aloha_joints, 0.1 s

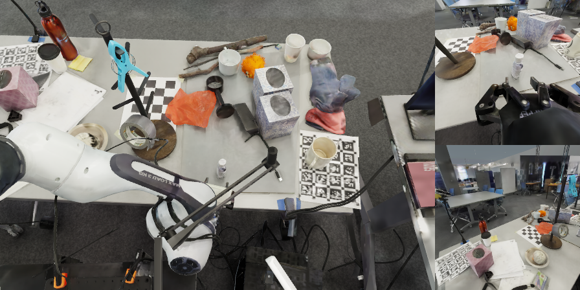R joints 23 56 -60 -142 148 112 51, 434 -361 75, 78 -21 -59, -27 -96 0, 62. Camera 109 -359 997, 45 -1 -89, -2 -100 0
[0.394, 0.979, -1.056, -2.483, 2.588, 1.951, 0.888, 0.71]

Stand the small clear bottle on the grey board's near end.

done
